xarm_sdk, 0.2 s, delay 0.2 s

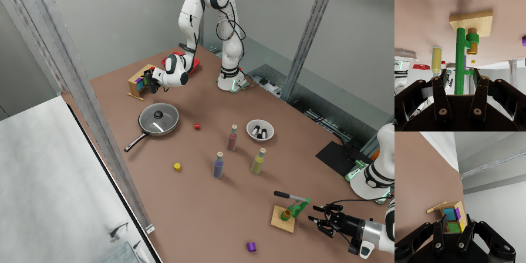R 552 -740 173, 34 -85 -40, -8 -45 89, 58. L 410 444 144, 22 -86 -46, 96 27 -3, 51. Camera 1019 443 1100, -39 -52 -76, -80 61 0
right.set_servo_cartesian([551.9, -739.8, 173.5, 114.2, -12.7, 16.3])
right.set_gripper_position(561)
left.set_servo_cartesian([409.9, 443.5, 144.4, -176.1, 62.3, 108.8])
left.set_gripper_position(489)

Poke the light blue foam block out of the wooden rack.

right.set_servo_cartesian([537.3, -769.7, 131.1, 100.0, -0.7, 22.4])
right.set_gripper_position(559)
left.set_servo_cartesian([409.8, 443.5, 144.4, -176.1, 62.3, 108.9])
left.set_gripper_position(484)
